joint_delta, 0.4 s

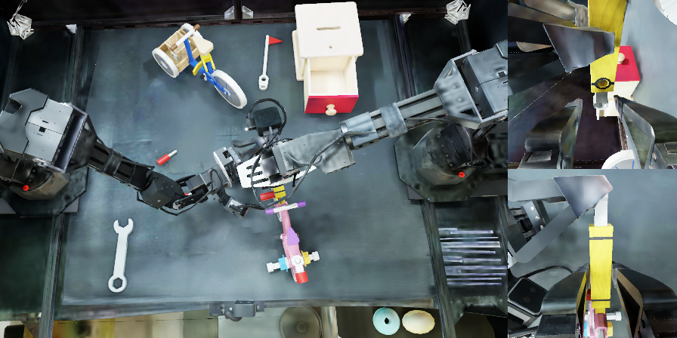R joints 12 11 8 -12 71 94, -52 -73 112, 19 4 -98, 22 -98 1, 21. L joints -14 31 32 134 71 -71, 23 -51 111, 47 -88 2, 1 -2 -100, 34. Camera -290 -27 914, 30 0 -95, -3 -100 -1

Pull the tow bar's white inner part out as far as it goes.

R500500500500500500479 L500505496502500505496
